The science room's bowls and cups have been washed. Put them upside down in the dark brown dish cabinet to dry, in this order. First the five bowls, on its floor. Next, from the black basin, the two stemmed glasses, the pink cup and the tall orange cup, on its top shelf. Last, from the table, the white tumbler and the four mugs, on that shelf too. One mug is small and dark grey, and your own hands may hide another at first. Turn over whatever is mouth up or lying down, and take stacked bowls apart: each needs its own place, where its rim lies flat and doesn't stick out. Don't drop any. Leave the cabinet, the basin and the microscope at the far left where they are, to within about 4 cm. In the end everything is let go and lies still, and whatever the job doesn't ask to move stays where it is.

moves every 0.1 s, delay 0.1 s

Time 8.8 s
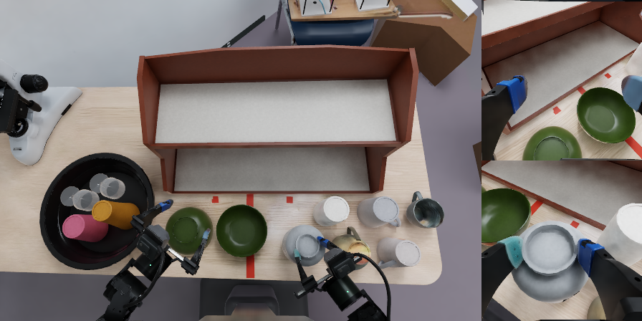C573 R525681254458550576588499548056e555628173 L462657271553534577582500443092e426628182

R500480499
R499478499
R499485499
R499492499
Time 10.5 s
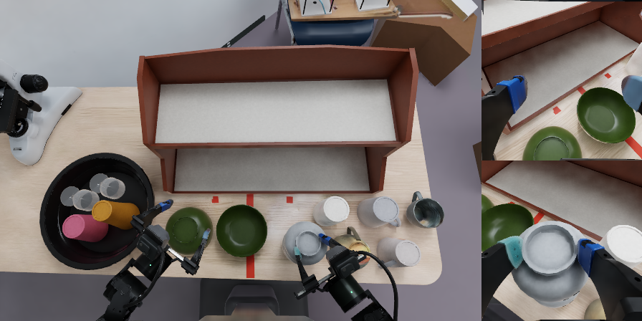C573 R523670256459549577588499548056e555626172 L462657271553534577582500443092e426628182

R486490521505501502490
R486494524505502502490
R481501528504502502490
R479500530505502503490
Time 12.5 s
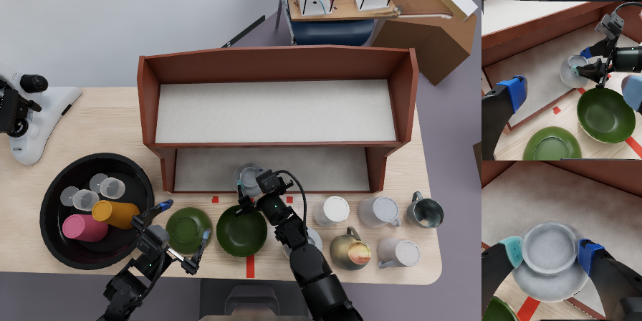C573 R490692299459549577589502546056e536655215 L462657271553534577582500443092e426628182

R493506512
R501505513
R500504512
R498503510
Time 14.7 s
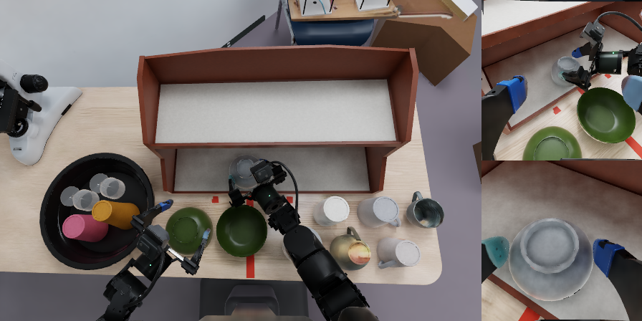C573 R488697306459550576588499548087e536654225 L462657271553534577582500443092e426628182

R504489495497501499500
R509499490492503497500
R512504483488505495500
R514507477485506494500e514500487
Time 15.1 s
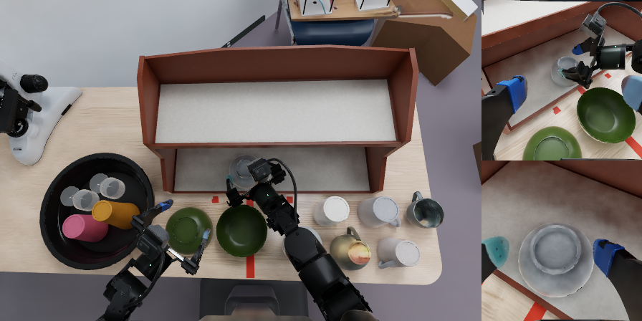C573 R489694303463558573589500545087e538654222 L462657271553534577582500443092e426628182

R514510472483506494469e515500487
R513513470482504493469
R509517476482505493482
R504520482482505493500
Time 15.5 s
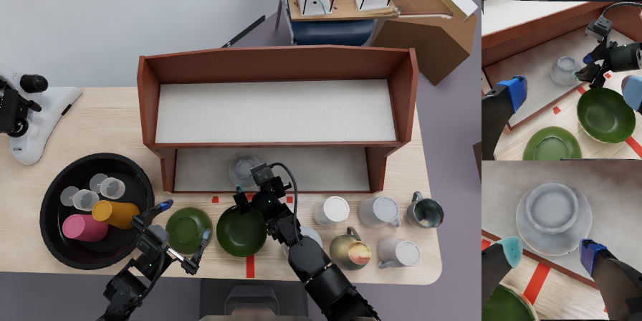C573 R494698294475577559593501537057e540654219 L462657271553534577582500443092e426628182

R499519489485504494500
R494515496488503495500
R495511502491503496500
R495508504493502497500e496498519
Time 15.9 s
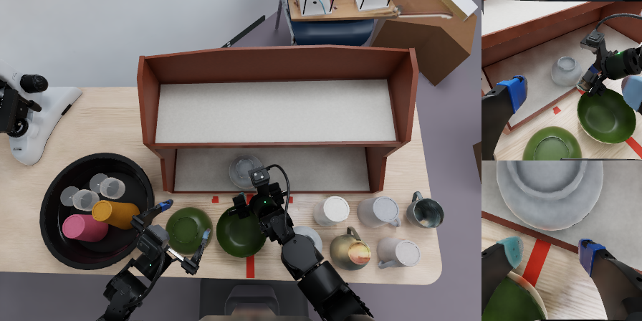C573 R494706290485589544595500532057e537654222 L462657271553534577582500443092e426628182

R497503510497501499500e501497520
R500500518
R503499525505501500500
R502499527508500502500
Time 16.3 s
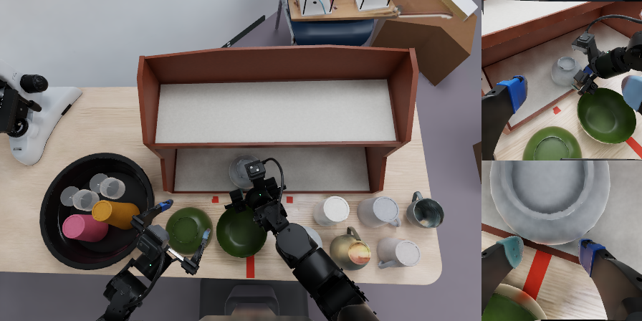C573 R493707295487589543595499531057e535653228 L462657271553534577582500443092e426628182

R500498529510500504500
R501498532511501504500
R501498532510501504500e497493522
R500498529509500503500e497492522
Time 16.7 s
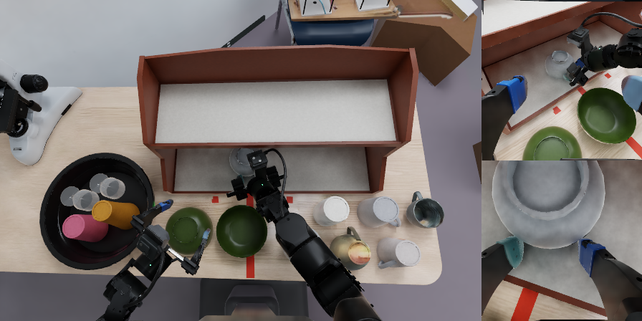C573 R492707306481582555595501530057e534652233 L462657271553534577582500443092e426628182

R502497522507500501500
R501498518505500501500
R498498516505500502500
R499498515505500502500
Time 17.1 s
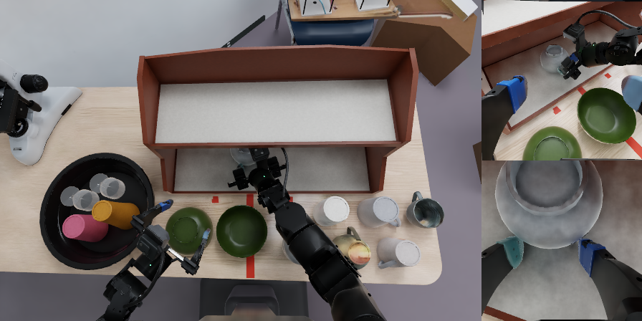C573 R493707314481576562595499531057e532649239 L462657271553534577582500443092e426628182

R499497512504500502500
R499498509
R499498508502501502500
R499498508502501502500
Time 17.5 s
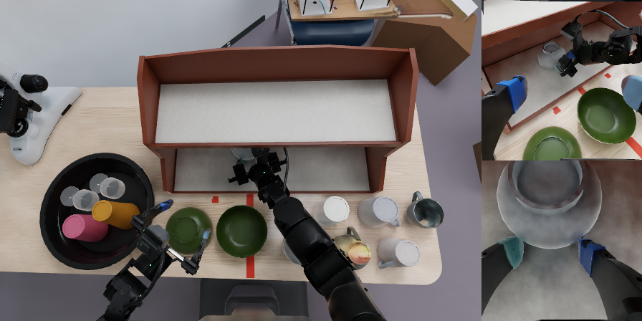C573 R493707317480573565595499531057e530648242 L462657271553534577582500443092e426628182

R499498509502500502500e498493511
R499498509503500502500e497492512
R501498508503499500500
R501498504
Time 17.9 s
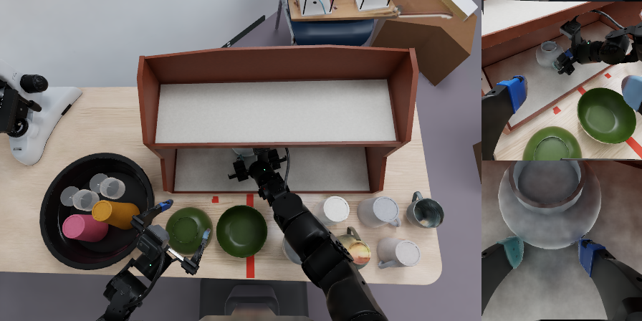C573 R493707320479571568595500530057e529646245 L462657271553534577582500443092e426628182

R499498501
R500499500
R500500500
hold
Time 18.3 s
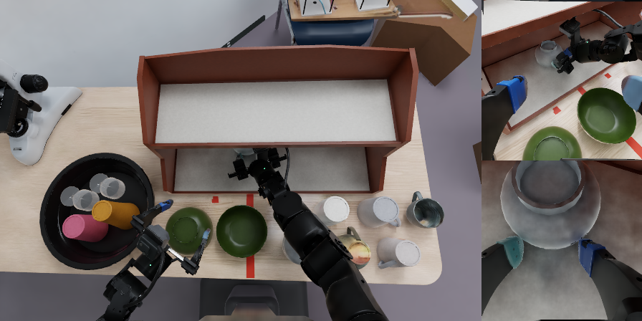C573 R493706320478570568595500531057e528645246 L462657271553534577582500443092e426628182

hold
R502501496 L502506501496500502500
R504501491 L504512503492501503500
R507501485 L507517504489502505500
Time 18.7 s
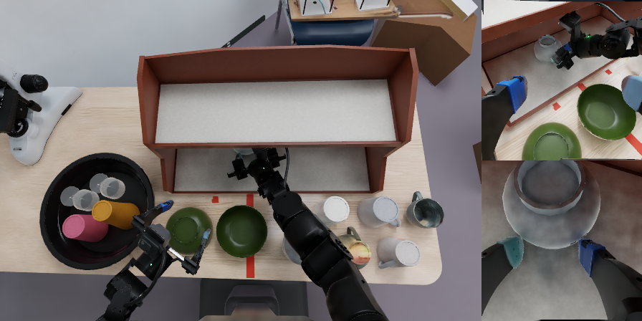C573 R491705320476569568595501531057e530647244 L462660271552540575582498443092e425629183

R512504479500500498500 L508521505486502507500
R517501475501498497500 L508523504484502507500
R520498472502496496500 L508522504484502507500e493511524
R526495471502496495500 L507523504483502507460e494512525
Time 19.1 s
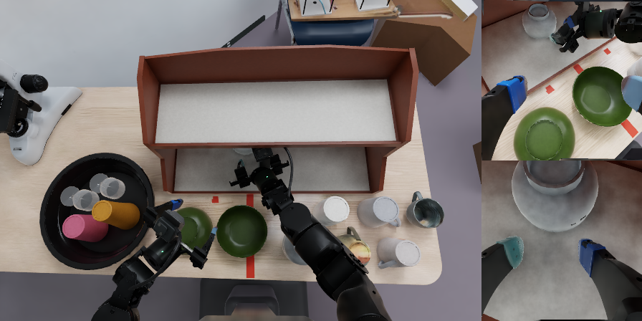C573 R495702312476568570594498534057e539650236 L465669272549561562581494442092e424633190

R530493470502495494500 L507523503483502508460
R531488472502496494500 L506522503484502508460
R531486473501497493500 L507521503484502507470
R521491482500498495500 L505513503490501504483
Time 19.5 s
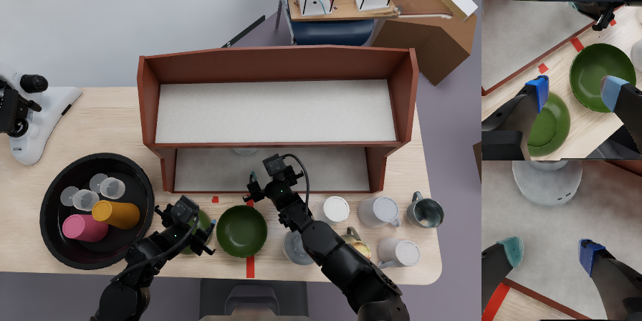C573 R504696303476567570591491540057e552650228 L467679272542580543581489442037e423638200

R520488484500499497500 L504511502491501503494
R522481483499500497500 L504516500487501505500
R519483486 L504513502490500505500
R522483488499502498500 L505512502490500505500
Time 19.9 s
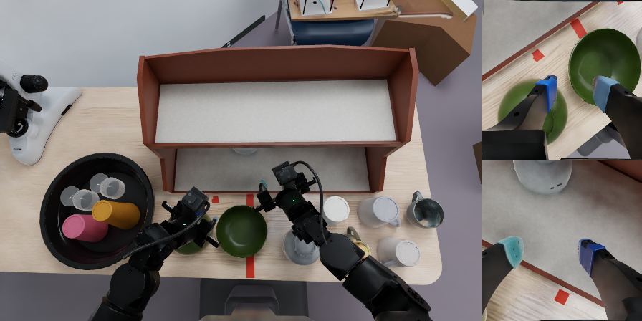C573 R510690297476567570590489541057e562647223 L468684273537588531581486443031e426642207

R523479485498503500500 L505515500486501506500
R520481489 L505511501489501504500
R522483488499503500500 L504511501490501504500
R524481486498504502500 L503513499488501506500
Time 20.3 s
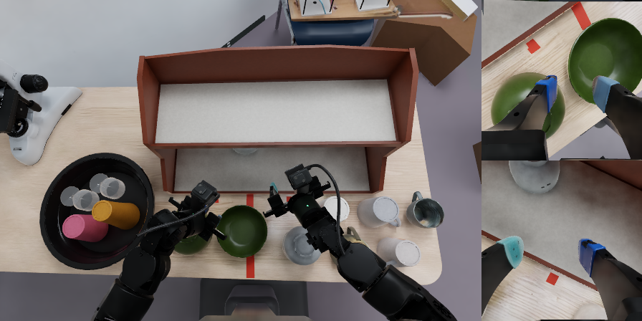C573 R516682293478569569592491539057e569642218 L469689272530594515582483445031e429645214

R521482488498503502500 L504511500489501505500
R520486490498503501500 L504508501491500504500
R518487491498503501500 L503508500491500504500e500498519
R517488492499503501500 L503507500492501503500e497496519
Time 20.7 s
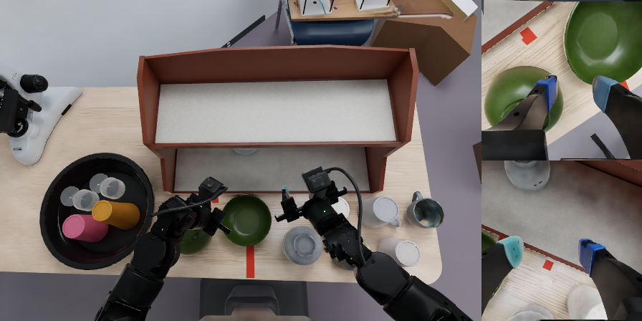C573 R522675289477569569594496535057e575637215 L471693272525597501583479448031e432647221

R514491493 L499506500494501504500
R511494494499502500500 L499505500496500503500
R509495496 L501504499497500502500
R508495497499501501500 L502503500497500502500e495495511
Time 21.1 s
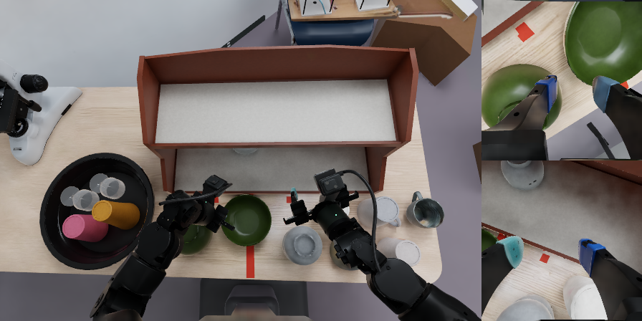C573 R526672287478570568594498533057e578632212 L471695271521598494583479448031e431646226

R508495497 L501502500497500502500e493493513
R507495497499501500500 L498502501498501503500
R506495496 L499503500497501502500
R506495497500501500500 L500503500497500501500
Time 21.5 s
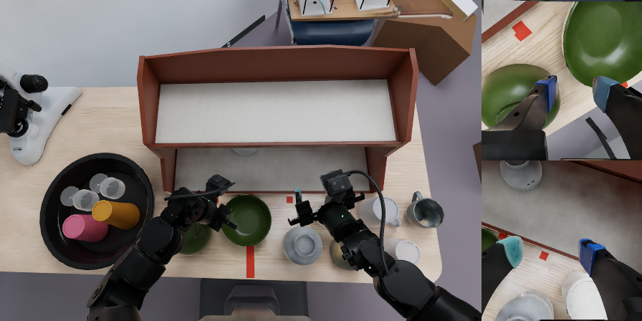C573 R528669286477570568595500532057e580630211 L471696271518598490584480449031e430644229

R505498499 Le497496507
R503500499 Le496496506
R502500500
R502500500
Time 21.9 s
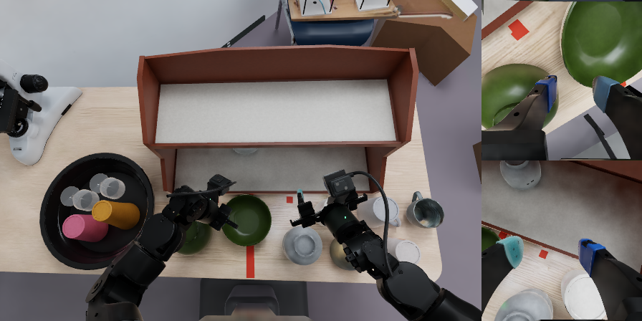C573 R529669285477570568595500532057e581629211 L471696271518598489583478449031e430644230

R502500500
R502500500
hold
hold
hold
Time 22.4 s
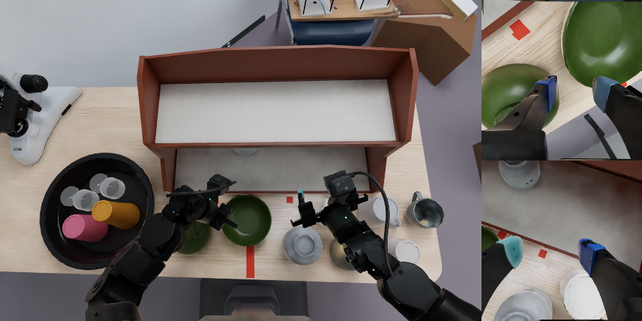C573 R529669285478570568595500531057e581629211 L471696271518598489583479449031e430644231

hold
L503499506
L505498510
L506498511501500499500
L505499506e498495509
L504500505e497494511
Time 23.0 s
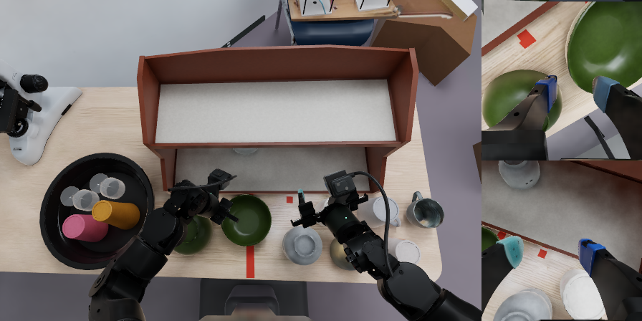C573 R529669285478570568595500531057e581628211 L473696275519598489584478449031e431643234

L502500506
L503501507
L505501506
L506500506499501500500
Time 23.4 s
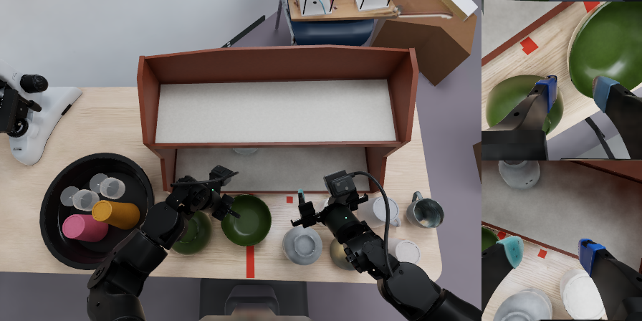C573 R529669285478570568595500531057e581628211 L473696277518598490584479450031e431642237

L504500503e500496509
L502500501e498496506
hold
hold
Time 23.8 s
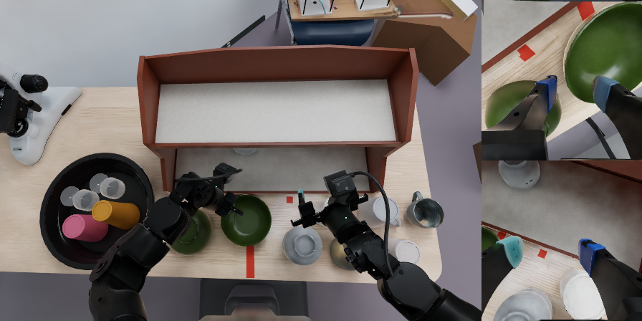C573 R529669285478570568595500531057e581628211 L474696278518598489583479449031e432641239

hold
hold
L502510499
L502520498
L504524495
